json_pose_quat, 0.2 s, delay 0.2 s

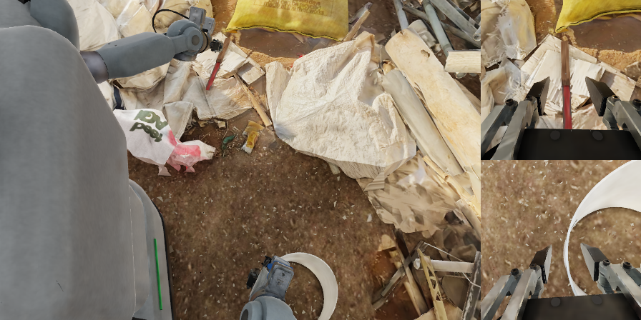R 293 -33 75, 15 42 -90, 82 -56 -13, 43. L 295 753 142, 33 62 -71, 88 -48 0, 50. Camera 196 -173 1008, 10 46 -88, 98 -21 0
{"right": {"position": [0.293, -0.033, 0.075], "rotation": [0.158, -0.868, -0.440, -0.166], "gripper": 0.043}, "left": {"position": [0.295, 0.753, 0.142], "rotation": [0.195, -0.796, -0.473, -0.324], "gripper": 0.050}}

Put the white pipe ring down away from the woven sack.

{"right": {"position": [0.290, -0.039, 0.087], "gripper": 0.046}, "left": {"rotation": [0.194, -0.796, -0.473, -0.324], "gripper": 0.051}}
